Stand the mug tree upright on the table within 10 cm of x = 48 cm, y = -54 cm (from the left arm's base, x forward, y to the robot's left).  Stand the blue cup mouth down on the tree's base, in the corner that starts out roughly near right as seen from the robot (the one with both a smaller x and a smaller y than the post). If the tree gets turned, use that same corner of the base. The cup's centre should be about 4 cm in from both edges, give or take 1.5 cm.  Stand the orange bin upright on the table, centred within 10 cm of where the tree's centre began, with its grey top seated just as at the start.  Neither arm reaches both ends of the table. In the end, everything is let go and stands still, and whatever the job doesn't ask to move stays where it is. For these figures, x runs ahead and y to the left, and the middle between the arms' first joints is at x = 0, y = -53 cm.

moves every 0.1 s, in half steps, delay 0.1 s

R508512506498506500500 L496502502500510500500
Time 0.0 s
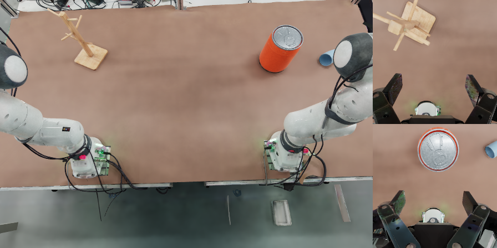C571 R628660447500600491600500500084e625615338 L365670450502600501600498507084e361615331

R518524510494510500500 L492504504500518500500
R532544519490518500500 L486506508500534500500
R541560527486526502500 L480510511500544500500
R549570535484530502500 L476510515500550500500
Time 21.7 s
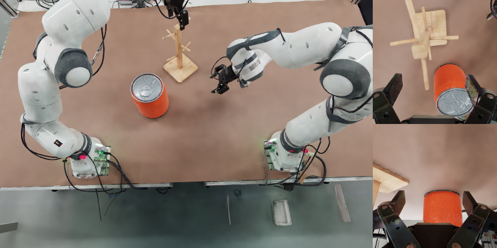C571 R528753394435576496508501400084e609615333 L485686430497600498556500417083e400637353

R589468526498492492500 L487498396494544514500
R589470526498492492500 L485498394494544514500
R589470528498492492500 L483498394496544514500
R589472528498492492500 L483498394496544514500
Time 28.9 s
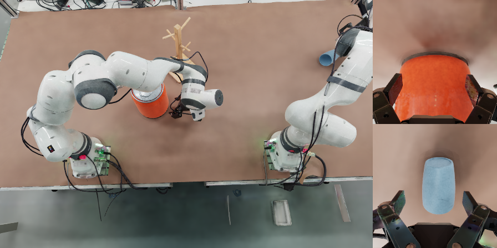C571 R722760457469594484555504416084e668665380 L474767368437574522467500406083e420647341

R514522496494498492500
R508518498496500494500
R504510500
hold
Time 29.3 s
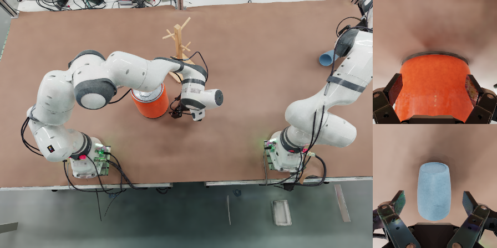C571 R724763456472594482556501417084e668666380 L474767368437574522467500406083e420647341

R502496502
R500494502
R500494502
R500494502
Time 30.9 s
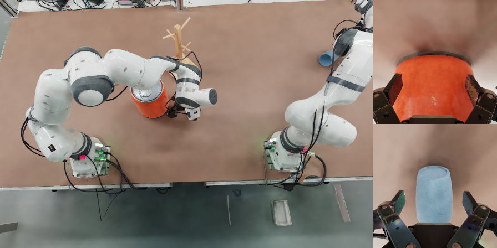C571 R723768455473595482555499417084e667666381 L467771370437575521467498406083e417645343

R482554488 L452494517504510500500
R484548490 L435492520504518500500
R486542492 L415492524502524502500
R488536494 L407492526502524502500
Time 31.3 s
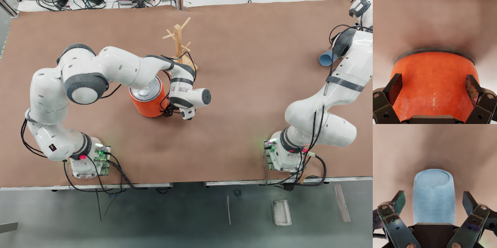C571 R721775454473595481555499416084e666666382 L461772372439575524463500407084e413641343

R492526496502498502460 L399490531500524502500
R494518496502498502460 L395488537500524502500
R498514498502498502460 L397486541500524502500
R498512498502498502460 L397486547500522502500
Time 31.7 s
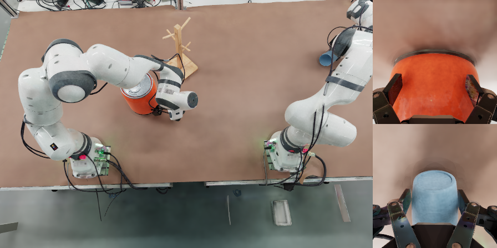C571 R720777453473594481555499416069e666666382 L448772375442575531454500411084e406634341

R498512500504498502460 L399486549500520502500
R498512498504498502460 L403486552500518502500
R498508500 L405486556500518502500
R498506500 L407486558500518502500
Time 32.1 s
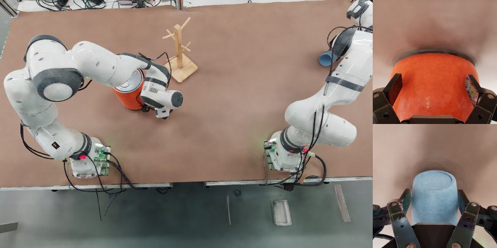C571 R720777453473594481555499417069e666666382 L434772381444575536446500416084e398628340

R498504500 L411486558500516502500
R498480500 L412486560500514502500
R498460500 L418486560500514502500
R498446498 L429486556500512502500
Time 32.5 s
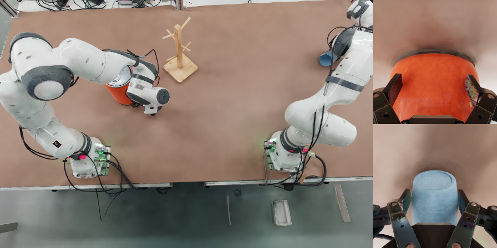C571 R720777453473594481556499417069e666666382 L421772388447575539440500420084e392624338

R498440498 L445486547502510502500
R496434494 L463486537502508502500
R492436490 L475484529502506502500
R490442486 L485486526502506502500
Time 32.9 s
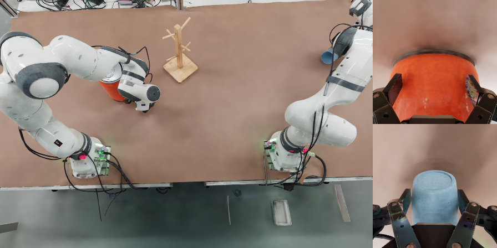C571 R721772455474595483556500417069e666664381 L413772393448575541437500422084e388622338

R490448484 L487486526
R490454484 L487486526
R490456484 L487488528
R490458484 L485488528
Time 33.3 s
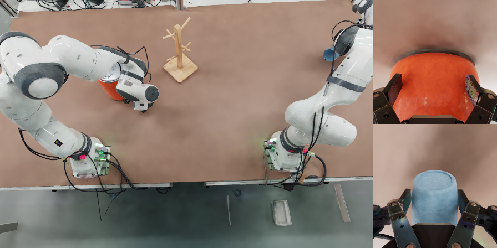C571 R721767455474595483556501417069e665662380 L411772393449575542437500423084e387622338

R492458484 L485488528
R492460484 L487488526
R492464484 L489488524
R492470484 L491488522
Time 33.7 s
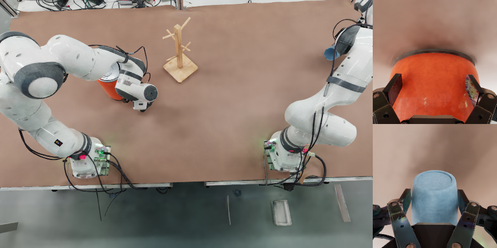C571 R721765455474595483556501417069e665661380 L410772394449575542436500423084e386622338

R492474484 L493488522
R492476484 L495488520
R492476484 L500490514
R492478486 L504492508
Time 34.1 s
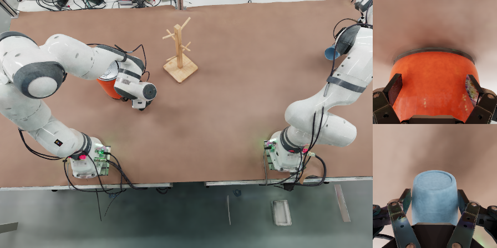C571 R720764455473595483556501417069e665660380 L409771396448574542436499423084e386622338

R494484490 L506494504
R496492494 L506498502
L506500500
R498504500 L504500500
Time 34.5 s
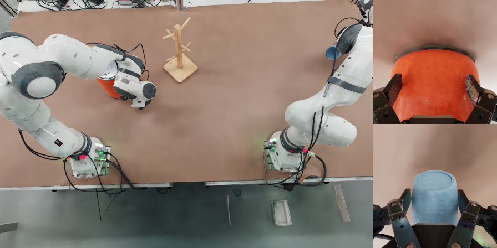C571 R720761453472594482555501417069e664658379 L409770397449574543436500423084e385621337

R500506502 L504500498
R502504504 L504500498
R504502504 L504500498
R504502504 L504500498
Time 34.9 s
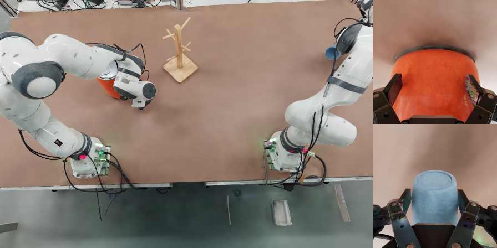C571 R719761453472594482555500417069e664658379 L409770397449574543436500423084e385621337

R504502504 L504500498
R504502504 L504500498
R504502504 L504502498
R504502504
R504502504
R504502504
R504502504
R504502504
R490498504502494496490 L490502506500500500500
R476494501504490492490 L480502511
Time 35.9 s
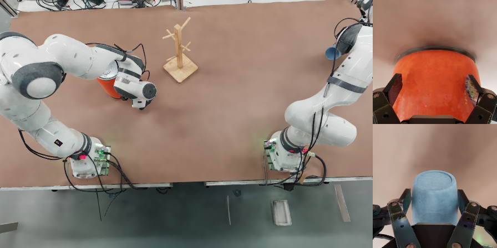C571 R719761453472594482556501417069e664657379 L410770397449574543435500424084e385621337

R448486497508478488490 L457502527500506500500
R420476486510470484490 L435502542498508500500
R417470476508472486490 L429504542498508498500
R407462466510472486490 L419502546496506498500
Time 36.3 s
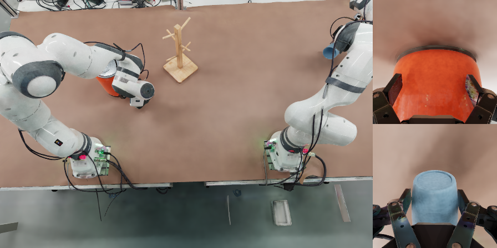C571 R715761457480597484564501423069e659653378 L406770401450573546433500426084e384621338

R409460460512472486490 L415500550496506498500
R413464456512470486490 L415496552496508498500
R409466456514470488490 L413496556496506498500
R407468458514468488490 L413496556496506498500
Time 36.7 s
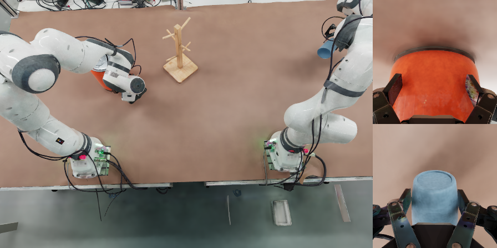C571 R704757456490599489575500434069e649640373 L396771410452573548430500429084e380621340

R407468462516470488490 L415498554498506498500
R405468464516468490490 L415498556
R405468464518468490490 L417500558498504498500
R409468464518468490490 L420500560
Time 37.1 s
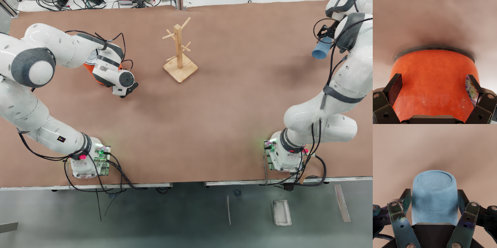C571 R693753455497600496584500447069e642631365 L385770419453573549428500431084e376621342

R409468466518468490490 L422500566496504498500
R407466466518468492490 L424502570
R409466468518468492490 L426506572
R409468468520468493490 L426510574496502500500
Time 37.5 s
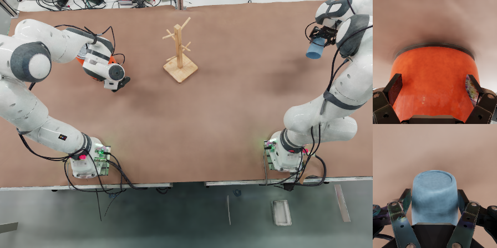C571 R681750454502600505592500461069e637624357 L375769428455574550426501432084e372621344

R409468468522468493490 L426518576
R411470468520470495490 L428522574496504500500
R405470466522468495490 L428528576
R401468467524466497490 L428530576
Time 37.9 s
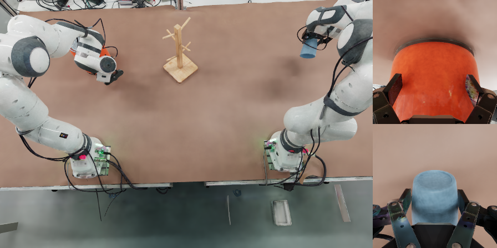C571 R669747453504599516597500477069e633619348 L365767438455573551425501434084e369622347

R409472470522470499490 L436530566
R405472470522470501490 L451528551
R401474471524470503490 L465528535
R411476474522472503490 L477526521
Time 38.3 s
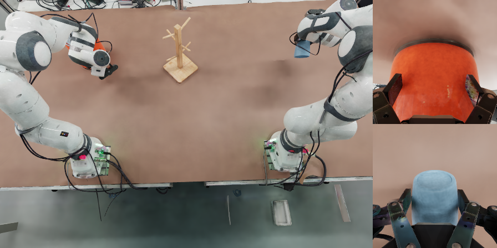C571 R657744452502596527600499494069e629616341 L358767447455573551425501434084e367624352

R405476474522472503490 L492518506
R403476474524470505490 L500510492
R411478474522474505490 L504504488
R411478474522472505490 L519484472
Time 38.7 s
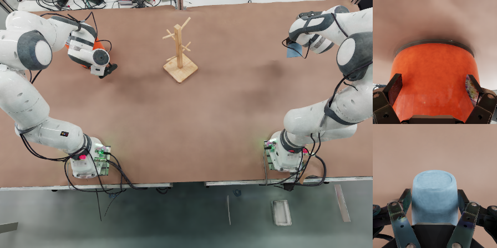C571 R643743451496593538599500511069e626615336 L357767448455573551425500434084e367625352

R413480474522472505490 L533464455
R413480476522472507490 L542448441
R411480476522472507490 L540426435
R413480478522472507490 L530412433
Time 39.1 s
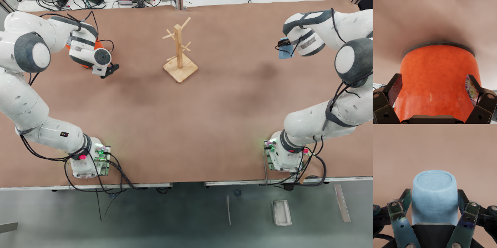C571 R630742450487588546596501527069e624614334 L362764445457574551424500435084e367623348

R414480480522474509490 L520406434
R410480482522472511490 L514406438
R402480484524470513490 L512408440
R408478490522472515490 L507420446
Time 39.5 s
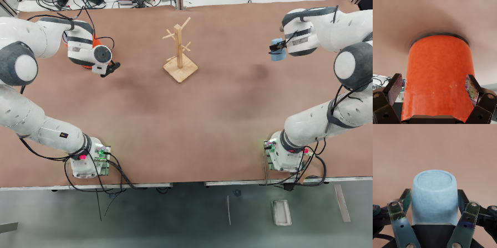C571 R618742447477583551591500541069e622614332 L368751440457574552424501435084e365617335

R404478492522472517490 L501448456
R402478494522470517490 L495474466
R406480494522472517490 L493496474
R404482492522472519490 L493506478494496500500
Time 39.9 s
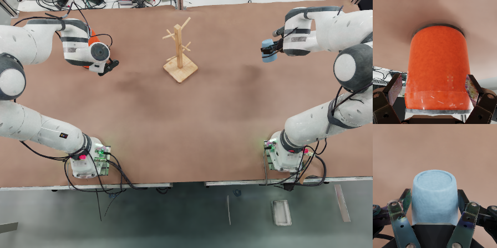C571 R605742446464576553583500556069e622614332 L369742436457573552424501435084e363614325

R400484491520472519490 L494506486
R406488490518474518490 L498502492
R402498488516472518490
R398506485516472518490 L500494500
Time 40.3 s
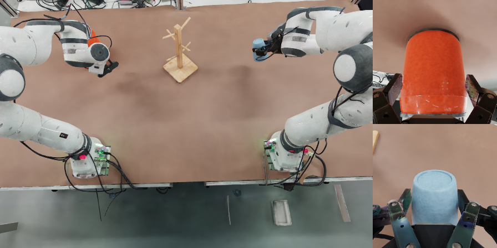C571 R591739445450568554573500569069e621614332 L368744434456575550425499434084e362614324

R402512486514474518490 L500494502
R402518486512472518490 L500494502
R400518487512472518490
R402516494510474518490
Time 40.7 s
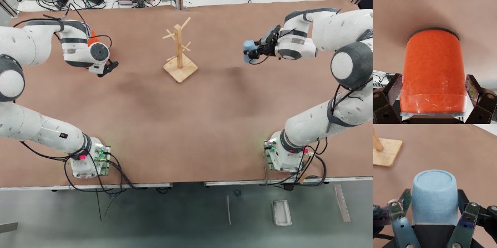C571 R577740443436559549560500580069e620614335 L368743434456575550425500434084e362614324

R400516499509474520490
R396518501509474522490
R398520503509474522490
R396524503509474522490
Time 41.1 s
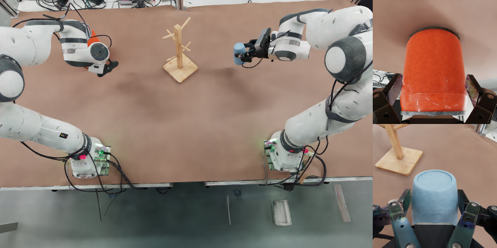C571 R564742440424550540547500588069e618616341 L368743434456575550425500434084e362614323

R396526503507474522490
R396524503507474522490
R394524501505472522490
R392526499503470524490
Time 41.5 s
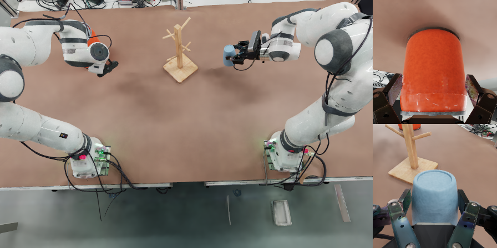C571 R550744439414540531533500594069e615621351 L368743434456575550425500434084e362614323

R396526497503470522490
R424522498502478516490
R434520498500480514490
R440514496500480514490
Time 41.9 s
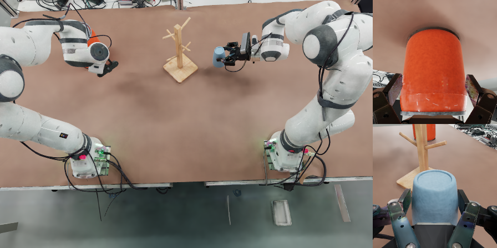C571 R537747439407531521522500598069e612627361 L368743434456575550425500434084e362614323

R440508494500480514490
R444508495500482512490
R450508493500484512490
R458506493500486510490
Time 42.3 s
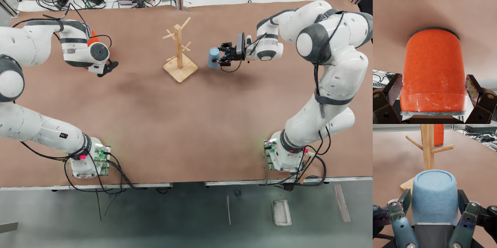C571 R530749439405526514514500599069e610631367 L368743434456575550425500434084e362614323

R464504491500488510490e481524522
R472502493498490508490e484520518
R472502491498490506490
R474502493498490506490
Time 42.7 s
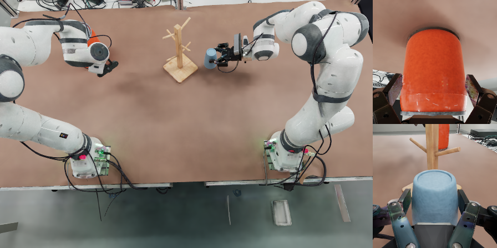C571 R526750439403523510510500600069e608634369 L368743434456575550425500434084e362614323

R472502493498490508490
R480502493498492506490
R486502494498492506490
R490502494498494504490
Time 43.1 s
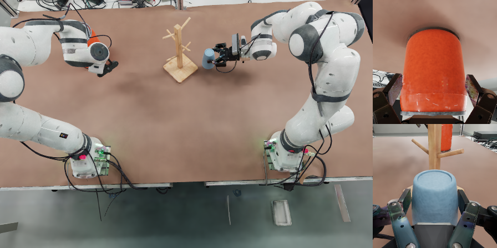C571 R524750439403522507507500600069e607635371 L368743434456575550425500434084e362614323

R492498494498494504490
R492498494498496504490
R492498494498496504490
R494498496
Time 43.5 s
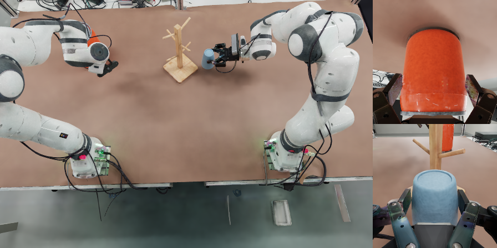C571 R523750438402521506506500600069e606636371 L368743434456575550425500434084e362614323

R496500498
hold
hold
hold
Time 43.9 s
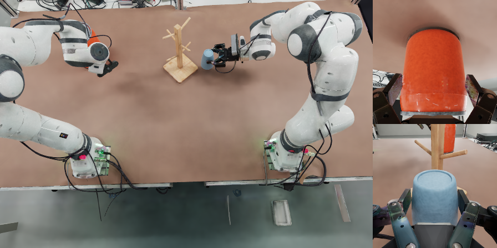C571 R522750438402520505505500600069e606636372 L368743434456575550425500434084e362614323

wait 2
R486502502
R470504503
R440510504
R416516506
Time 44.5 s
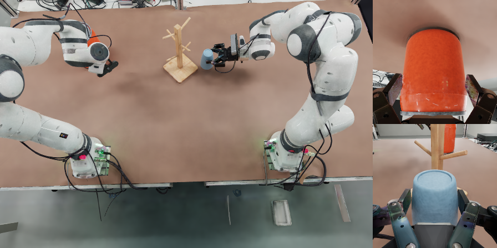C571 R521750438402520504504500600069e606637372 L368743434456575550425500434084e362614323

R418520510
R414524518500506500490
R419524522500508500490
R427522524500510500490
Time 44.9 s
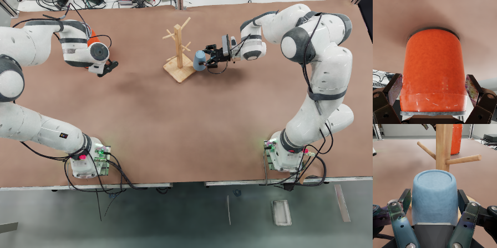C571 R510752436402520500500500600069e601640374 L368743434456575550425500434084e362614323

R445518525498510500490e464522503
R457522523498512498490e466520503
R467524521500512498490
R471526521500510498490
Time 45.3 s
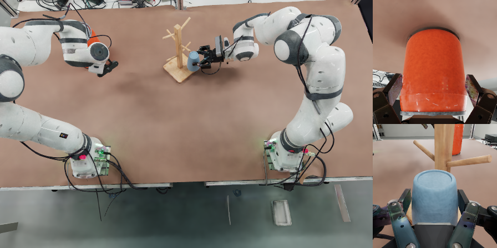C571 R501754437402519500500501600069e597644375 L368743434456575550425500434084e362614323

R478524519500510498490
R483524522500510500490
R487524522500512500490
R489524520500512500490e474516499
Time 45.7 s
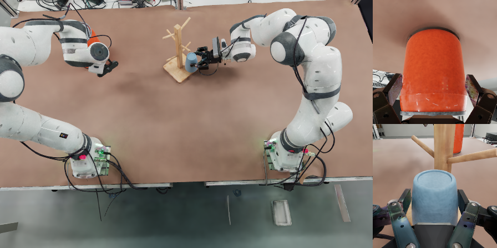C571 R499757437402519500500501600069e595646376 L368743434456575550425500434084e362614323

R490522518502510500490e474512495
R490518514502508500490
R488512514502508500490
R490506514502510502490
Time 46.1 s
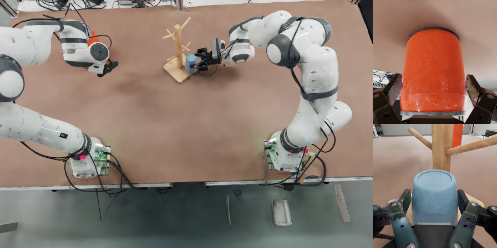C571 R498761438402521500501501600069e592648376 L368743434456575550425500434084e362614323

R494502516502510502490
R496502516502510502490
R496502514502510502490
R496502514502510502490
R496502514502510502490
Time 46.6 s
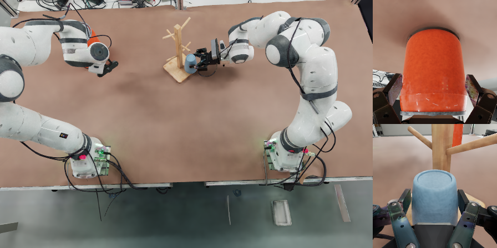C571 R498761438402520501501502600069e592649376 L368743434456575550425500434084e362614323

R498502510502506500490
R498502506
R500502504
hold
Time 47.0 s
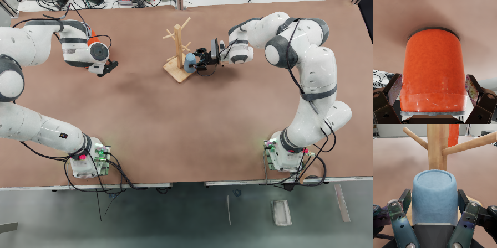C571 R497761439402519504504501600069e591649376 L368743434456575550425500434084e362614323

hold
hold
R502502502500502498515
R502502502500502500515
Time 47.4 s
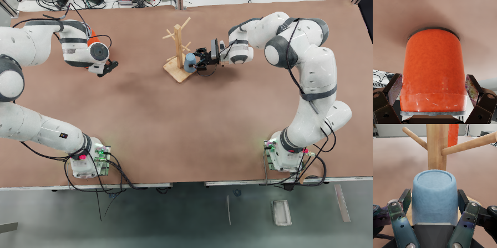C571 R497761440402519504504501600069e591649376 L368743434456575550425500434084e362614323

R502502502500502500515
R502500500500500500510
hold
hold
